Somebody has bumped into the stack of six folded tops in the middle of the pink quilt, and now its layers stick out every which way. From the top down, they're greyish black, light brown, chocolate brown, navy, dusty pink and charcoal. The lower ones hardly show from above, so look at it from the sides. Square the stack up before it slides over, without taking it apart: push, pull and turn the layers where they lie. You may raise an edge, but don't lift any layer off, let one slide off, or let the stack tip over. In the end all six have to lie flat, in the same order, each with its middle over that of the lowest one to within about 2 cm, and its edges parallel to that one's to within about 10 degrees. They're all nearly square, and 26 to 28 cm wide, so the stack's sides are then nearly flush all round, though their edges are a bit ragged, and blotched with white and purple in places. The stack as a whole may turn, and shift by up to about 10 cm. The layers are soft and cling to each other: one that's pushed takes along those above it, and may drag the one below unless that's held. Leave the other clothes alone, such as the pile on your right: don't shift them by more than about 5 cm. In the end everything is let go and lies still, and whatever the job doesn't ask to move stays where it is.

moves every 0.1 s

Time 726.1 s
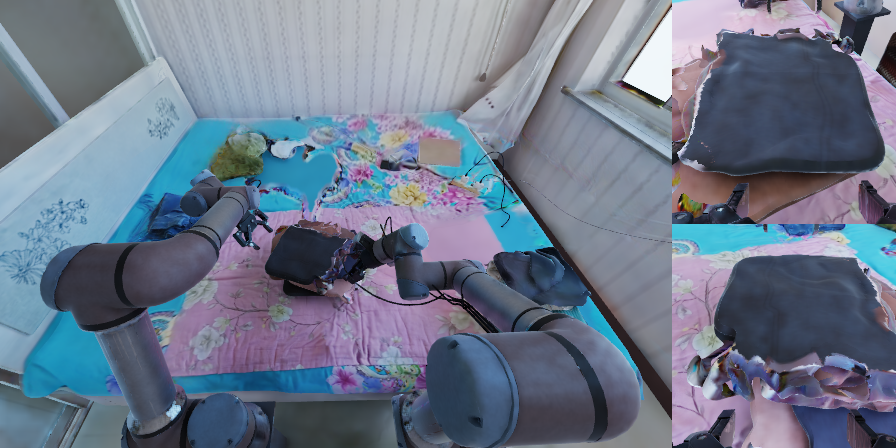C547 R506703388443579522536500593088 L432703418557579477464500407088

R491519504500500501500 L512530495
R490521504 L514534495
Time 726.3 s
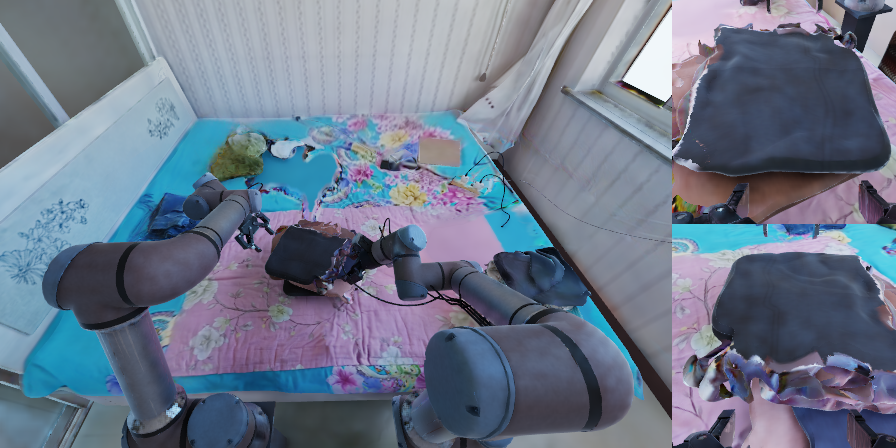C547 R505706389443579522536500593088 L434706417557579478464500407088

R490516504 L513526495
R491511504 L512518495
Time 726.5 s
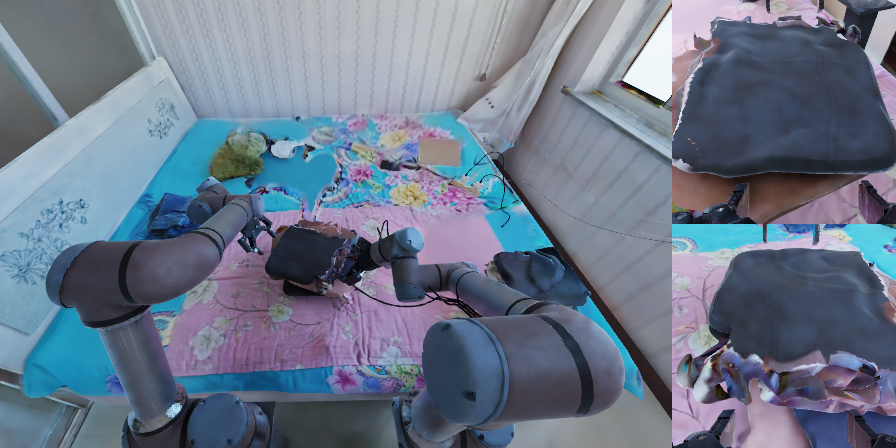C547 R504708389442579522536500593088 L435709417557579478464500407088

R490506504 L512511495
R489503505 L513506494
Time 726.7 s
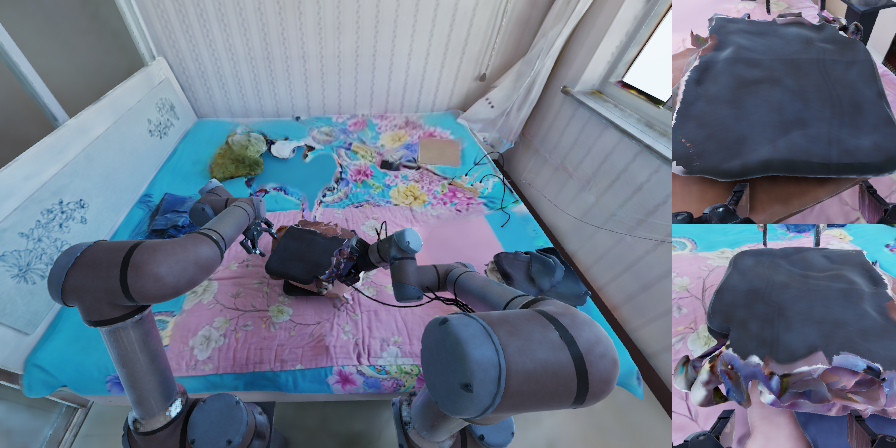C547 R503709390442578522536500593088 L437711416557579477464500407088

R490500505 L512502495
R491498505 L510499496
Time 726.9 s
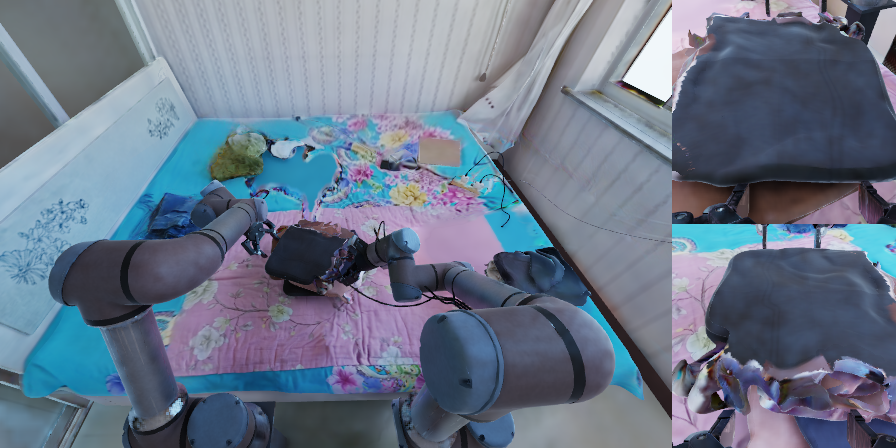C547 R501709390442578522536500593088 L438712416557579477464499407088

R494498504 L507498497
R496498503 L505498498
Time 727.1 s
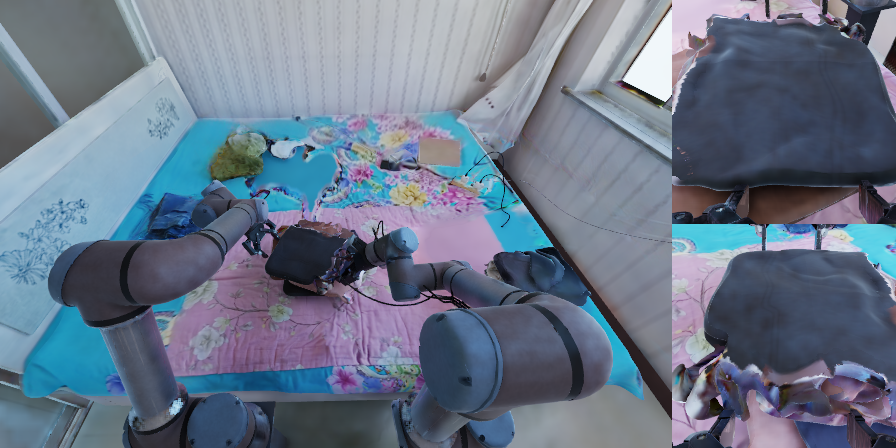C547 R500709390442579522536500593088 L438711416557579477464500407088

R498498502 L504499498
R498498501 L503499498
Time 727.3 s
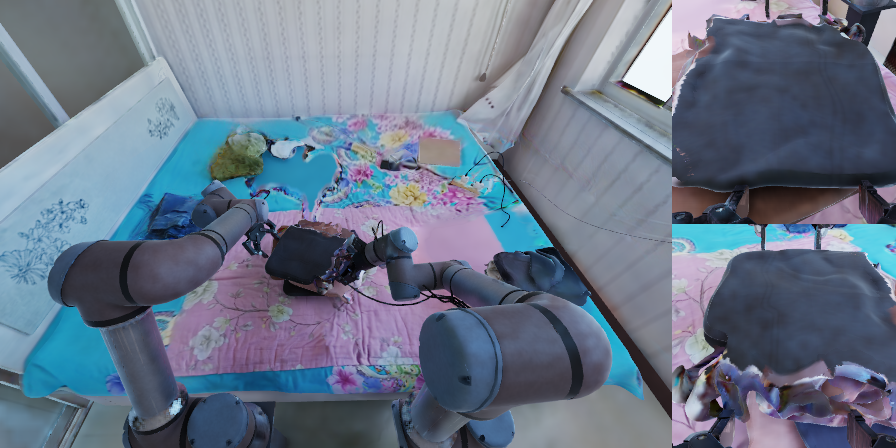C547 R500709391442579522536500593088 L439711415557579478464500407088

R499498501 L503499499
R499498501 L503499499
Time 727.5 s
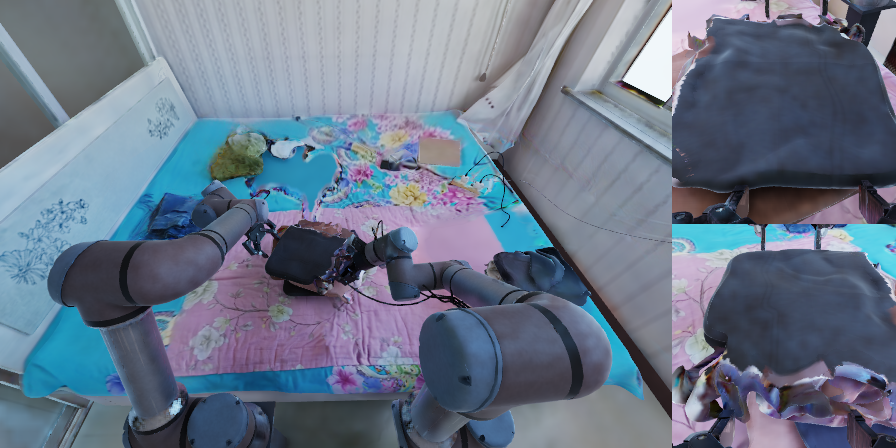C547 R500709391442579522536500593088 L439711415557579478464500407088

R499498501 L503499499
R499498501 L503499499
R499497501 L503497499
R499495501 L503495499
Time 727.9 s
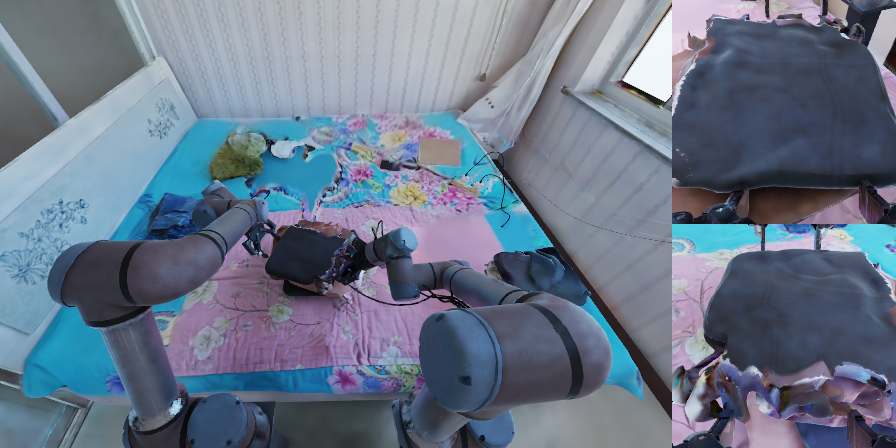C547 R500709391442579522536500593088 L439711415557579478464500407088

R499495502 L502495499500499500500
R499494503 L502495499
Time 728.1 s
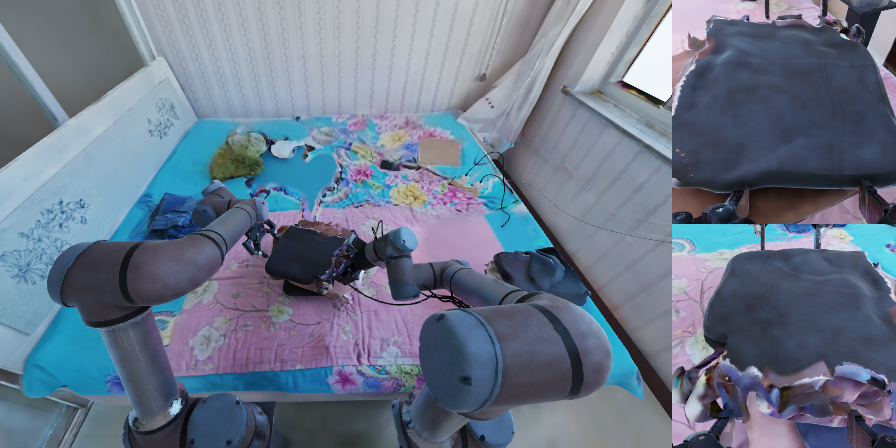C547 R500709391442579522536501593088 L439711415557579478464499407088

R500494505500498500500 L501495499500498500500
R500495507 L501497499500497499500
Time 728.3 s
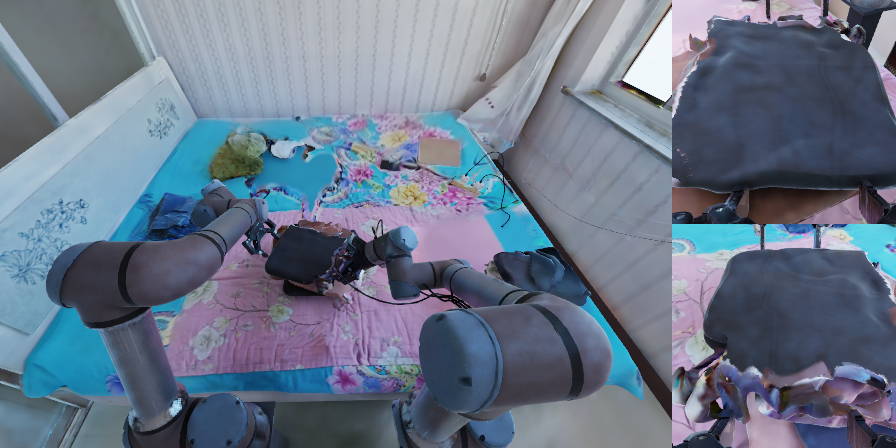C547 R500708391442579521536501593088 L439710415557579478465499406088

R501496515500493500500 L498498499500494499500
R501497522500490500500 L496498499500490499500
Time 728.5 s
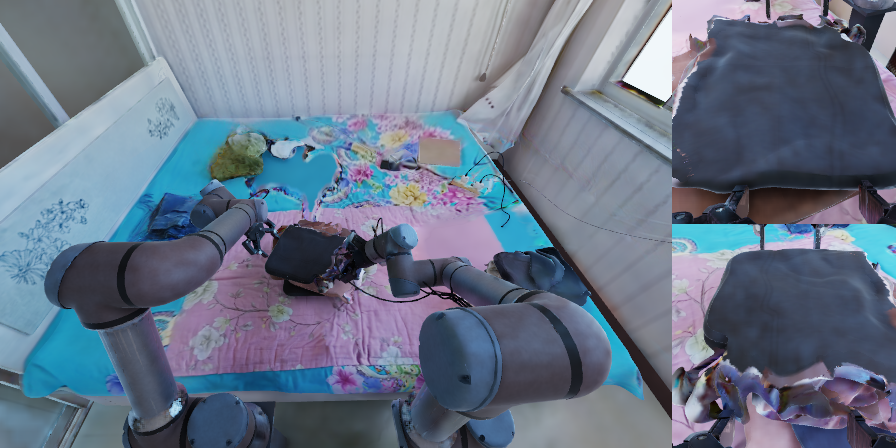C547 R500708392442579520534501594088 L438710415558579479467499406088

R501498531500486500500 L495499499500486499500
R501498537501483500500 L493499499500483500500
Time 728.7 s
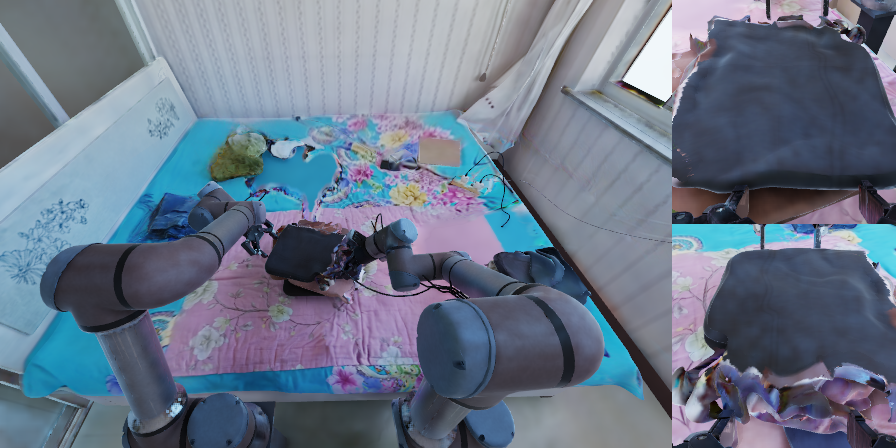C547 R501708396441579517529501596088 L437710415559579482472499404088

R501498542501481501500 L493499499500481500500
R501498545501480501500 L494498499500480500500
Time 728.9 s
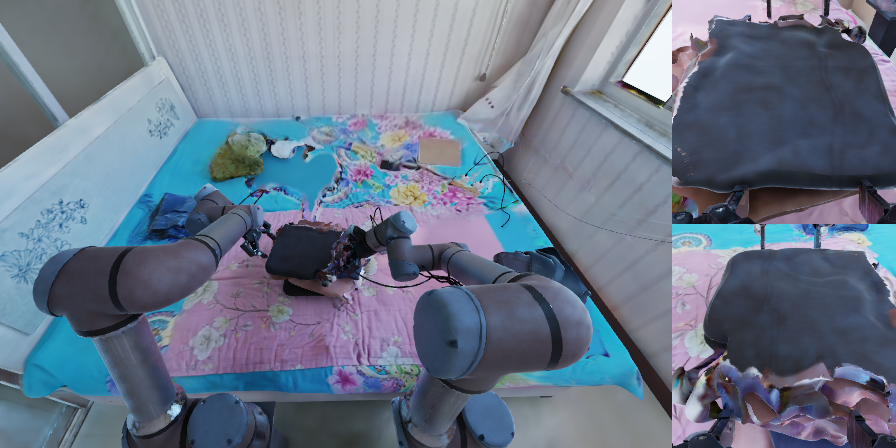C547 R501708400440579512521501598088 L436710415560579487480499402088

R500499544500481501500 L495498498501481500500
R499499542500481501500 L496498498501482499500
